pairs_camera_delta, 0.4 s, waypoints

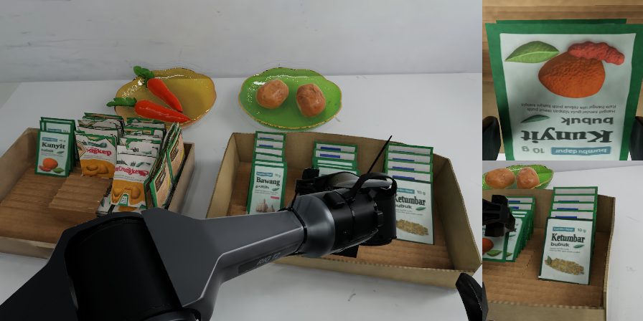R 310 142 396, -7 -50 86, 100 0 8, 100. L 163 44 590, 12 -6 99, -99 -11 12, 75. Camera 530, -2 -70 -72

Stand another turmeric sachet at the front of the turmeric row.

R: position x=+0 y=+0 z=+0 rotation rx=+0.0 ry=+0.0 rz=+0.0 | L: position x=+4 y=+3 z=+22 rotation rx=-0.4 ry=+1.5 rz=-0.4 grip=-5
